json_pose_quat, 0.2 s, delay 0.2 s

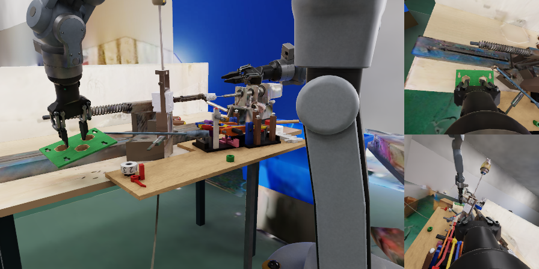R 330 -39 232, 68 72 -12, 69 -59 42, 22. L 553 397 99, 26 -27 -93, -30 -93 19, 41. Camera -71 926 307, 44 -86 -25, -89 -45 0
{"right": {"position": [0.330, -0.039, 0.232], "rotation": [0.125, -0.607, -0.438, -0.651], "gripper": 0.022}, "left": {"position": [0.553, 0.397, 0.099], "rotation": [0.117, 0.972, -0.138, 0.152], "gripper": 0.041}}

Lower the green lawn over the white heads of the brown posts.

{"right": {"position": [0.325, -0.030, 0.255], "rotation": [0.074, -0.509, -0.441, -0.736]}, "left": {"position": [0.512, 0.386, 0.146], "rotation": [0.215, 0.943, -0.084, 0.241], "gripper": 0.000}}
